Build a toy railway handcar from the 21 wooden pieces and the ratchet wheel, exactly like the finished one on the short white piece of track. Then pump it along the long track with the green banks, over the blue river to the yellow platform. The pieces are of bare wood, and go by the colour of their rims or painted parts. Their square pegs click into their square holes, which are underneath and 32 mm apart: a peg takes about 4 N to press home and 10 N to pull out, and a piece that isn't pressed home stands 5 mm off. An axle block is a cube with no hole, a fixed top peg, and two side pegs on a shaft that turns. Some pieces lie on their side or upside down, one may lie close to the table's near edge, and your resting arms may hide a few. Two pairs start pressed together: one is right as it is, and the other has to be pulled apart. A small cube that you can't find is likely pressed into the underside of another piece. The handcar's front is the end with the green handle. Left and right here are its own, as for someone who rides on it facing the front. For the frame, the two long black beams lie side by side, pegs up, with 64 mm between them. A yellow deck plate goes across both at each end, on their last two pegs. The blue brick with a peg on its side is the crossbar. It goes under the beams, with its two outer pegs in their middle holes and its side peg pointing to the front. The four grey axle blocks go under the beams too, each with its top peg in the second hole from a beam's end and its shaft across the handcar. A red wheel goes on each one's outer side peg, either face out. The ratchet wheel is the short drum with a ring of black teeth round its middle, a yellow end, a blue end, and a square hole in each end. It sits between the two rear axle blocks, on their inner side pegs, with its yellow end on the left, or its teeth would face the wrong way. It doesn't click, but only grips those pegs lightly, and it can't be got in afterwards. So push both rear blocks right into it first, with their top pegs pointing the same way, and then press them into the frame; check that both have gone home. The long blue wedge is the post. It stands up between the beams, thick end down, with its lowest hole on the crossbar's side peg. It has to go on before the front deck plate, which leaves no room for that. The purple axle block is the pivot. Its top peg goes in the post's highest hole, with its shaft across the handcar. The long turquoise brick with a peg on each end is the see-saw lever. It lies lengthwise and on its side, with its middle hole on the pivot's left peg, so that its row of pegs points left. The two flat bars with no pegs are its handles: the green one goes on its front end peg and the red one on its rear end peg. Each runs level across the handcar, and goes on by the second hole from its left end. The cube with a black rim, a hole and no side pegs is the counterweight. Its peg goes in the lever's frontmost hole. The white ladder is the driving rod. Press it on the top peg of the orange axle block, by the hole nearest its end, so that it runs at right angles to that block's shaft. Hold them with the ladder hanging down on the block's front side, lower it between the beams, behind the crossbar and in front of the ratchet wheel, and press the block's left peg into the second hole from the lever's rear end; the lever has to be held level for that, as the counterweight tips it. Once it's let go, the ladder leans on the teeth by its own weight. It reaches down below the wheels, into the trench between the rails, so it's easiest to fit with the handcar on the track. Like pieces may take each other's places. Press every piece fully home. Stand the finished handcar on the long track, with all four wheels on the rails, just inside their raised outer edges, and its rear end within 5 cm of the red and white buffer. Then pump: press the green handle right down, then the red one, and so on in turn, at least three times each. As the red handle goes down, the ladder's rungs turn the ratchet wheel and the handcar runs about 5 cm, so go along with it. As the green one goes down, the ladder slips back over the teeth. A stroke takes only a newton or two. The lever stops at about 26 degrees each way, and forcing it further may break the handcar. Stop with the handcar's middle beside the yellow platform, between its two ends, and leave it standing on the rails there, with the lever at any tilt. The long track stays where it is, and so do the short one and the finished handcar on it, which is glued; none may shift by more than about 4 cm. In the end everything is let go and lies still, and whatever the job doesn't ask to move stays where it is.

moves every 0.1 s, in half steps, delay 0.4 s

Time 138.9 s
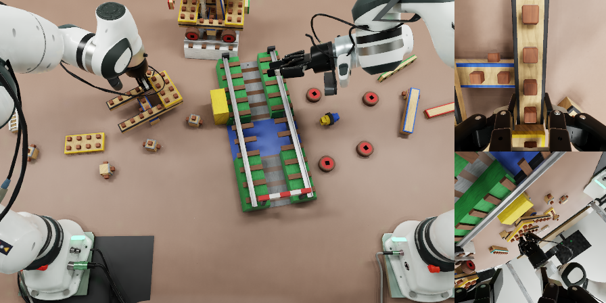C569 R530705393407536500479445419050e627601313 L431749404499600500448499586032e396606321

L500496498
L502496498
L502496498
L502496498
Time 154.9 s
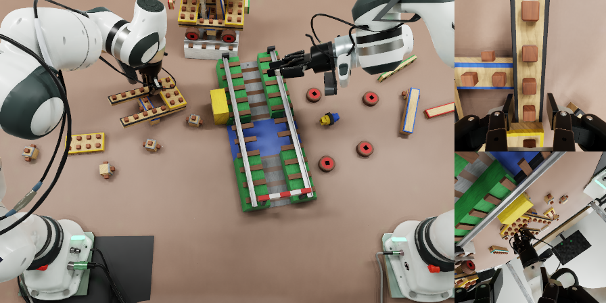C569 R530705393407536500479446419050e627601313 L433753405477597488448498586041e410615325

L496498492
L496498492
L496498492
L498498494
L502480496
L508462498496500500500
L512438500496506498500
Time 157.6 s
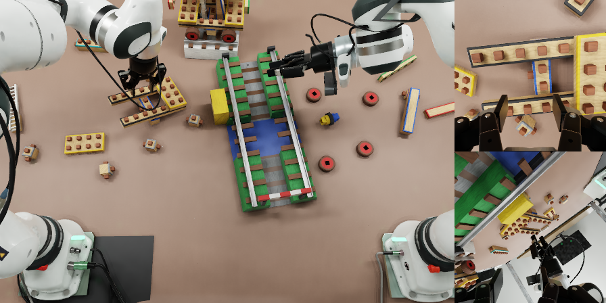C569 R530705393407536500479446419050e627601313 L433732390476596482590529534055e398603314

L494492472478594484500
L494492470478592484500
L496490470480590486500
L496492470482582486500
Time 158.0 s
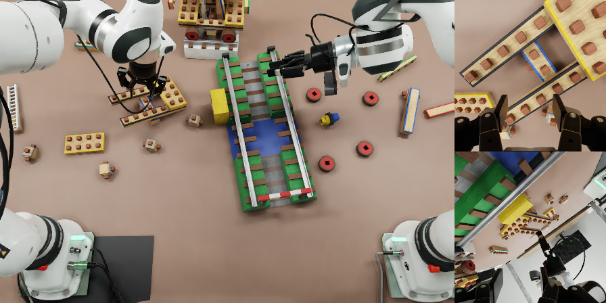C569 R530705393407536500479446419050e627601313 L433732385476595481596521483055e396602313

L494492468482576488500
L492504470486562490500
L488514472490550492500
L488526480496530494500
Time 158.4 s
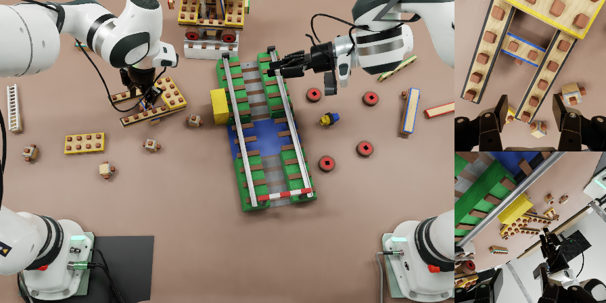C569 R530705393407536500479446419050e627601313 L433732381475595480578508439055e395601311

L488534488500518496500
L492524498504508496500
L498514504504506498500
L502506508
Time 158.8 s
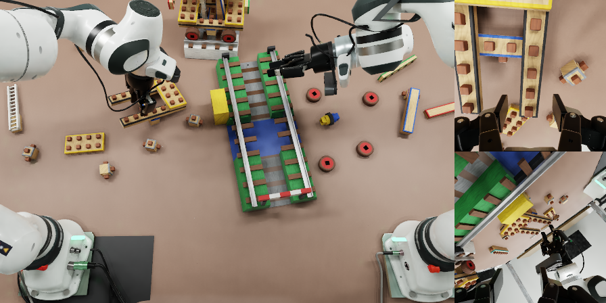C569 R530705393407536500479445419050e627601313 L432733376474594479556498417055e394600309

L504500510
L506500510
L506500510
L504500508
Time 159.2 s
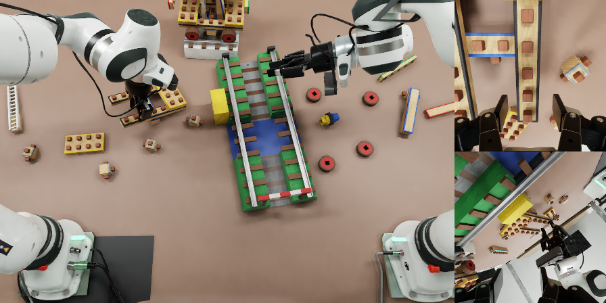C569 R530705393407536500479445419050e627601313 L430737374474594479552496415055e394600309

L502500504
hold
hold
hold
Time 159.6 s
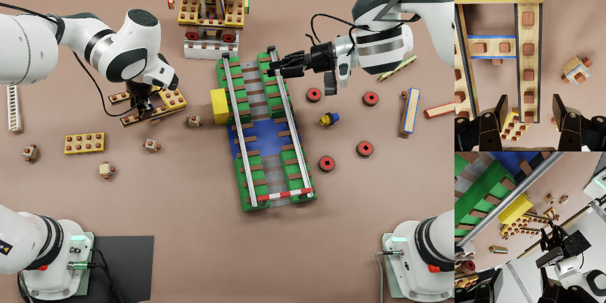C569 R530705393407536500479445419050e627601313 L430737375474595481551497414055e394600309

hold
L496516496
L492528494
L490536492498498500500
L494530494
L496530498
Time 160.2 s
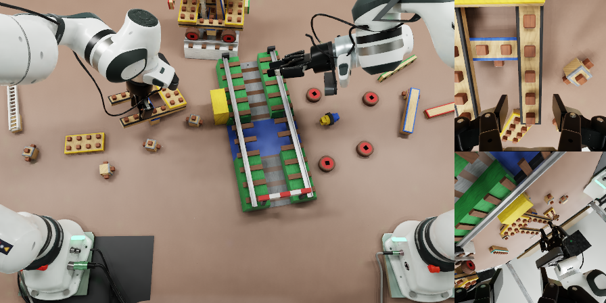C569 R530705393407536500479445419050e627601313 L430737375474595482551497414055e394600309

L498530502
L498530502
L498530502
L498530502
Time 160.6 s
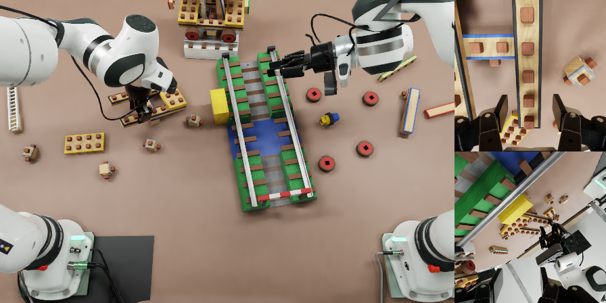C569 R530705393407536500479445419050e627601313 L429740374474595481551497414055e394600309

L498530502
L498528502
L498526504
L498520504
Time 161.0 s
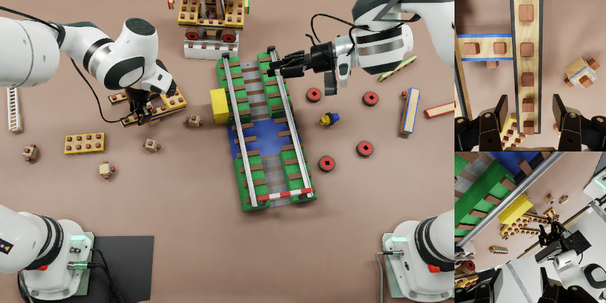C569 R530705393407536500479445419050e627601313 L428742373474595481551497414055e394600310

L500516506
L500514506
L500514506
L500514506
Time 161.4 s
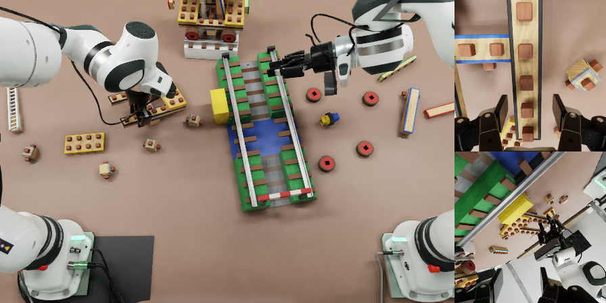C569 R530705393407536500479445419050e627601313 L428744373475595481550496414055e394601311

L500512506
L500510506
L502504508
L504500508
L506496506
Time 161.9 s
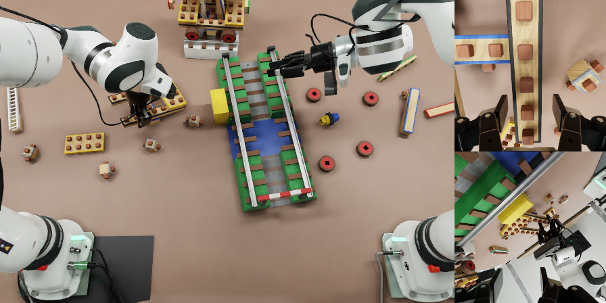C569 R530705393407536500479445419050e627601313 L428745372474595481551496414055e394601312

L504496502
L502496498
L500498496
L500498496
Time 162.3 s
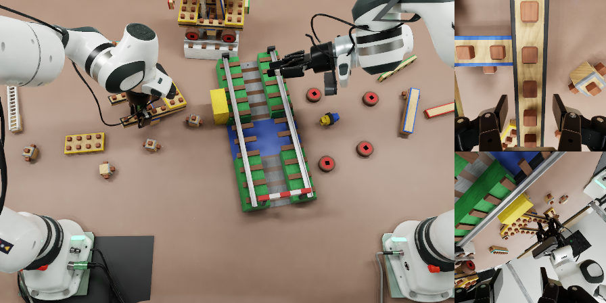C569 R530705393407536500479445419050e627601313 L428747373474595481552496414055e395602313

L498498496
L498498496
hold
hold
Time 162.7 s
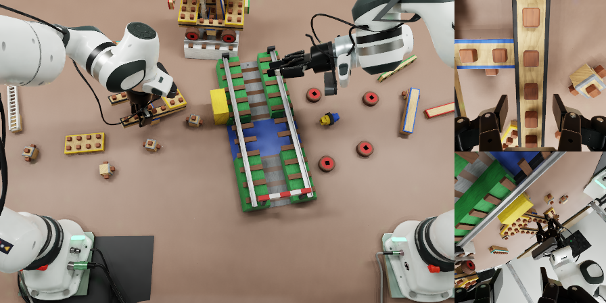C569 R530705393407536500479445419050e627601313 L428747374475595481552497414055e395602313

L500498500500500500460
L500498500500500500460
L500498500500500500460
L500498500500500500463
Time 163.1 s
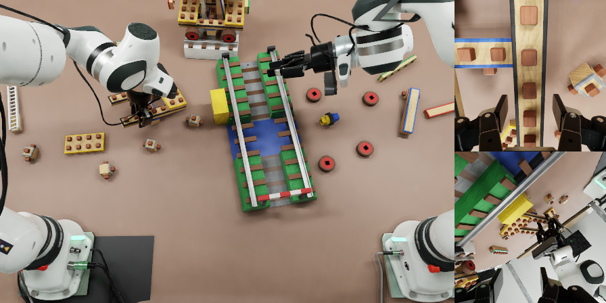C569 R530705393407536500479445419050e627601313 L428747373474595481551497414055e395602313

L500500500500500500468
L500498500500500500468
L500500500500500500468
hold
